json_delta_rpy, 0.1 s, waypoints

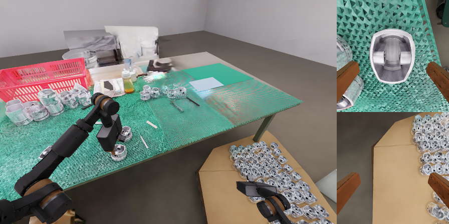R 549 -432 -158, 59 -2 -81, -4 -100 -1, 72. L 627 247 77, 1 0 -100, -100 9 -1, 72. Base. Camera 188 -2 663, 77 -1 -64, 0 -100 1

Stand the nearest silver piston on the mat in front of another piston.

{"right": {"position": {"x": 0.1, "y": -0.3, "z": 0.5}, "rotation": {"roll": -0.1, "pitch": -0.1, "yaw": 0.0}}, "left": {"position": {"x": 0.9, "y": 1.6, "z": -4.3}, "rotation": {"roll": 0.5, "pitch": 0.4, "yaw": 0.9}}}
